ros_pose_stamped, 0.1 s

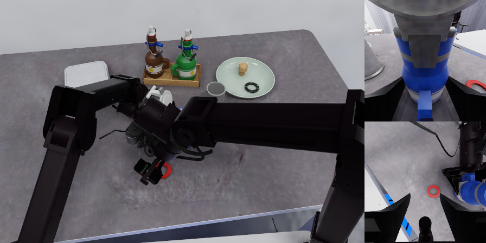R 228 50 115, 24 36 -90, 82 -57 -1, 66. L 356 -24 34, -45 -84 -30, -88 47 0, 74. Camera -117 14 717, 60 -6 -80, -10 -100 0
right_pose: {position: {x: 0.2280, y: 0.0501, z: 0.1146}, orientation: {x: -0.865, y: -0.451, z: -0.193, w: 0.109}}
right_gripper: {position: 0.0663}
left_pose: {position: {x: 0.3558, y: -0.0245, z: 0.0335}, orientation: {x: 0.415, y: -0.691, z: 0.305, w: 0.508}}
left_gripper: {position: 0.0740}

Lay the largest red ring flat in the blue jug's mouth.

right_pose: {position: {x: 0.2505, y: 0.0405, z: 0.0642}, orientation: {x: -0.868, y: -0.440, z: -0.207, w: 0.105}}
right_gripper: {position: 0.0677}
left_pose: {position: {x: 0.3559, y: -0.0242, z: 0.0337}, orientation: {x: 0.415, y: -0.690, z: 0.305, w: 0.508}}
left_gripper: {position: 0.0324}
